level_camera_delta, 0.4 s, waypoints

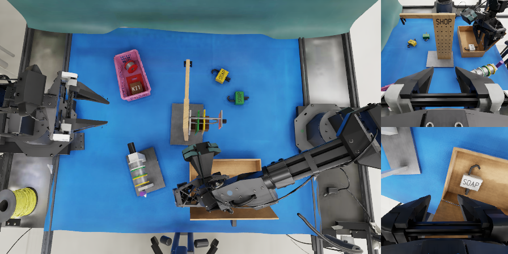R 15 679 -50, -26 97 2, 94 24 23, 52. L -208 521 137, 90 44 -3, -3 0 -100, 42. Camera 771, 1 98 19, 100 -1 0

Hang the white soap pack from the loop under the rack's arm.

R543527519494525474501 L500500500500500500499
